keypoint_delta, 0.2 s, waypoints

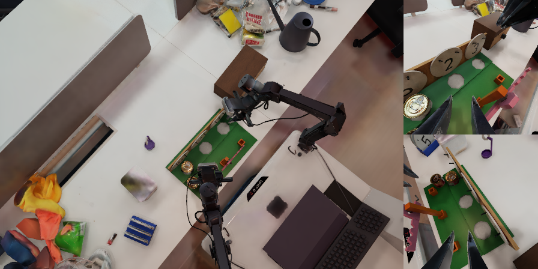R 120 1307 388, -60 70 -38, -33 22 92, 18. L 40 1337 200, 4 49 87, 99 -17 5, 25. Camera 1498, 0 97 24, 100 0 0

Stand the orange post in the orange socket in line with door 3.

R499485464500514520513519534 L480525480528474501537470516
